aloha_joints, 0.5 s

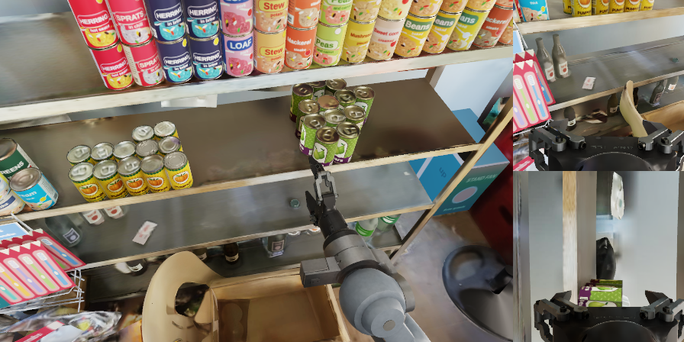R joints -45 75 2 137 -98 -28 -66, 525 -109 69, 99 4 -15, 15 1 99, 103. L joints 131 -51 -109 -122 -52 35 51, 296 445 -41, 73 -32 -60, -39 -92 2, 103. Camera 117 83 643, 60 -11 -79, -19 -98 0
[2.292, -0.895, -1.909, -2.135, -0.906, 0.603, 0.897, 1.00, -0.791, 1.316, 0.039, 2.393, -1.702, -0.485, -1.152, 0.99]

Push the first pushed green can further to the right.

[2.292, -0.895, -1.909, -2.135, -0.906, 0.603, 0.897, 1.00, -0.788, 1.319, 0.033, 2.396, -1.701, -0.484, -1.148, 1.00]
